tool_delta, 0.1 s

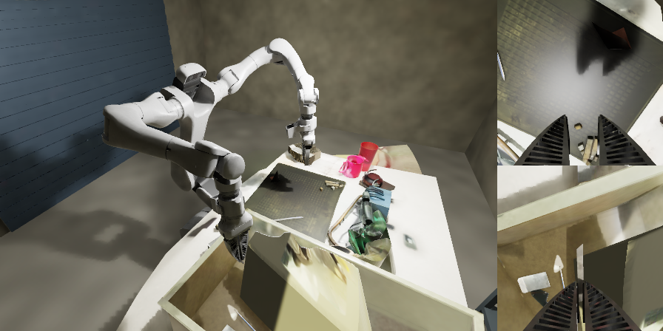R -29 703 504, 10 98 -16, 77 2 64, 6. L 290 706 1077, 10 100 0, -1 0 100, 41. Base. Camera 900, 0 56 83, 100 0 0

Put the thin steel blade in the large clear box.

R489460526500498507497 L500500500500500500501 B500500500
